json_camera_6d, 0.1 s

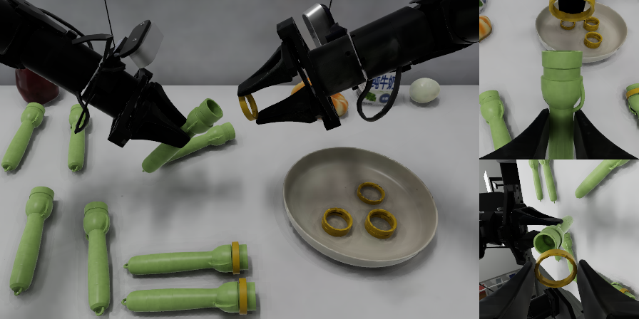R 21 -71 465, -87 34 35, 49 68 55, 38. L -79 -37 505, 77 48 42, 0 66 -75, 19. Camera 429, 1 -73 -68
{"right": {"position": [0.021, -0.071, 0.465], "rotation": [0.053, -0.650, 0.758, 0.489, 0.679, 0.548], "gripper": 0.038}, "left": {"position": [-0.079, -0.037, 0.505], "rotation": [0.642, -0.580, -0.502, 0.003, 0.657, -0.754], "gripper": 0.019}}

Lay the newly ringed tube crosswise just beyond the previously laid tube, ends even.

{"right": {"position": [0.010, -0.081, 0.456], "rotation": [0.032, -0.657, 0.754, 0.434, 0.688, 0.581], "gripper": 0.024}, "left": {"position": [-0.072, -0.041, 0.496], "rotation": [0.619, -0.563, -0.547, -0.046, 0.670, -0.741], "gripper": 0.006}}
